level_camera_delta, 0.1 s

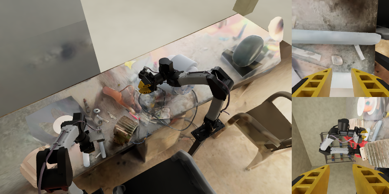R -16 776 592, -83 6 -55, 5 100 3, 36. L -288 986 345, 17 98 -2, 40 -9 -91, 29. Camera 1037, 1 82 57, 100 -2 0

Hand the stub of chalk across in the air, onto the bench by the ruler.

R500500500500500500501 L485419511509500502500
